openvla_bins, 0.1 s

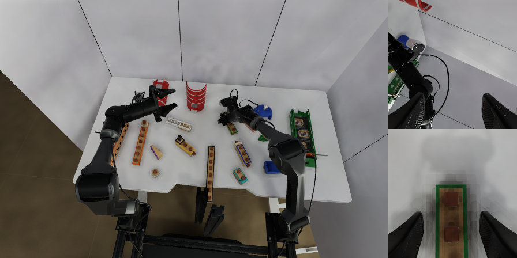R 166 -56 1146, -18 3 98, 93 -33 18, 54. L -80 -115 865, 85 -36 40, -6 -80 -60, 55. Camera 993, 1 -49 -87

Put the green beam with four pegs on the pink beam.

128 128 128 128 128 128 142 128 128 128 128 128 128 141
